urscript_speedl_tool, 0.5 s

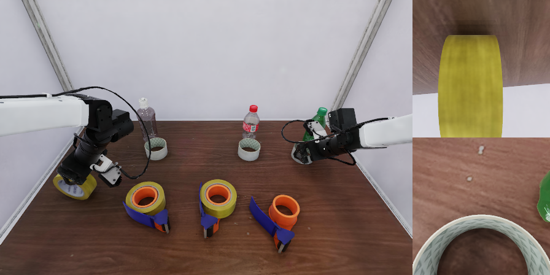R 372 542 572, -19 78 60, 96 1 29, 92. L -362 457 401, -60 80 8, -17 -3 -98, 69. Camera 575, 0 63 77, 100 0 0

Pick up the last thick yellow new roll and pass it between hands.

speedl(in_tool([0.012, -0.033, -0.128, 0.01, 0.04, -0.02]), a=5) # right
rq_move(0) # right
speedl(in_tool([0.000, 0.001, 0.036, 0.00, 0.00, 0.00]), a=5) # left
rq_move(62) # left
